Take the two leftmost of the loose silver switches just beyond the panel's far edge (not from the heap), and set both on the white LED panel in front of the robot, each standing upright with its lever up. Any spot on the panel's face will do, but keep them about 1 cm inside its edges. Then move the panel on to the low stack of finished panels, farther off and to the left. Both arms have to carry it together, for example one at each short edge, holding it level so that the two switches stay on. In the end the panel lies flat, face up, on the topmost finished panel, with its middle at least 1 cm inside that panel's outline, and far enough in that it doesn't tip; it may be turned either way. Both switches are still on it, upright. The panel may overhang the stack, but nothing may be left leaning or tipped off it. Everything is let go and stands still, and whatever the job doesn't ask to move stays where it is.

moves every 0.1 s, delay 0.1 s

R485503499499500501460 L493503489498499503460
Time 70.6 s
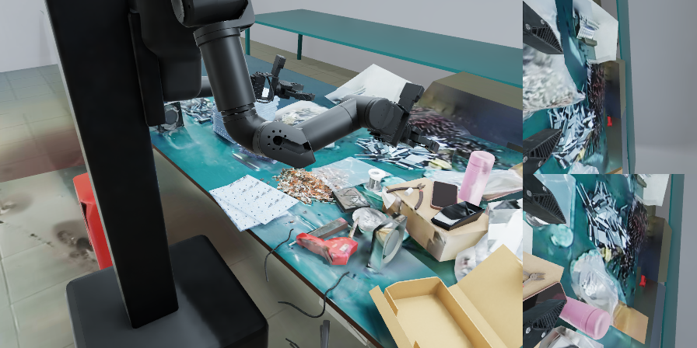C531 R622632510560555558571497429108e504593441 L555632627592522533533500406109e420601571

R470505498498500502460 L485506479497499507460
R476506498499500502460 L489504481498500505460e482498506
R476506498499499502460 L489503481498500505460e481497511
R469505497498500502460 L484506477498500507460
R464507498498500503460 L483506471496500507460
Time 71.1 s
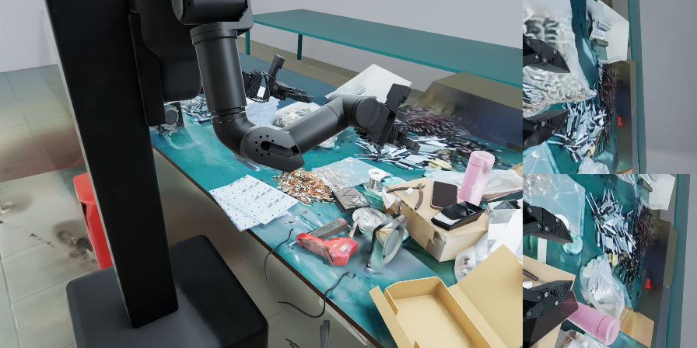C531 R611634509559558557571497430054e497595437 L550635619588533533535500406054e413600571

R464508498498499503470 L482507472496499508468
R464507496498500502484 L483505472496499508482e485497503
R463508496498500503493 L483506471496499508492e486496506
R462508496498500503500e477497484 L482507473497500508500
R464507496498500502500e478495484 L483507470496500508500
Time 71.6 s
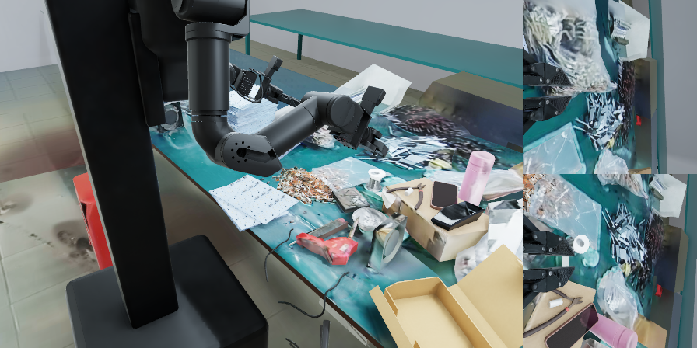C531 R593637508556563555571498430018e484596433 L540638606582548533538499407016e406599569

R462509497497499503500 L482506472496499508500
R462509498498499503500 L483506471496499507500
R462509498498499503500 L483508472496499508500e495499498
R462511497498499503500 L483509471496499508500e496499500
R463511498498499503500 L483508474497499508500
